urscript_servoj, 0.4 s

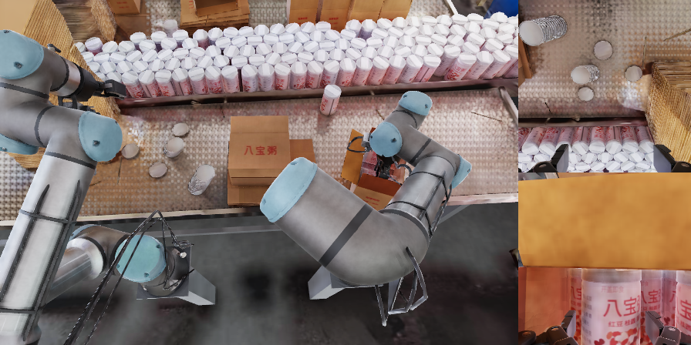R joints 44 -113 138 -104 -96 67, 240 -402 115, -21 6 -98, 90 -37 -22, 76. L joints 72 -127 113 -104 -81 -15, 371 373 423, 50 1 -87, 0 100 1, 88. Camera -190 -13 1020, 47 0 -88, -5 -100 -2
servoj([0.7659, -1.9641, 2.4117, -1.8214, -1.6785, 1.1656]) # right
rq_move(33) # right
servoj([1.2638, -2.2181, 1.9709, -1.8142, -1.4100, -0.2614]) # left
rq_move(0) # left

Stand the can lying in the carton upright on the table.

servoj([0.7624, -1.9593, 2.4265, -1.8396, -1.6812, 1.1614]) # right
rq_move(32) # right
